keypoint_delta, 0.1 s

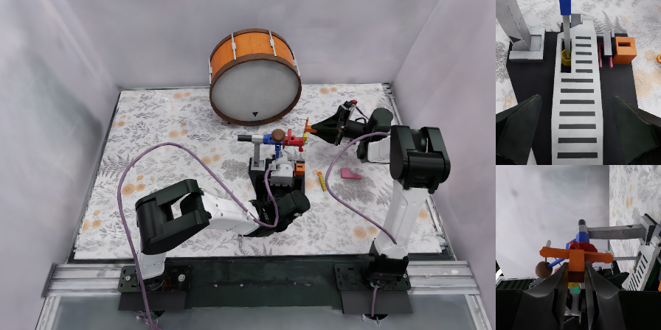R 198 704 550, -94 1 35, -3 99 -12, 16. L 79 788 393, 11 36 93, 99 -5 -10, 77. Camera 853, -2 86 51, 100 2 0

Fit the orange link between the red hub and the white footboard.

R493516489498509493499477500 L500500500504500500496500500
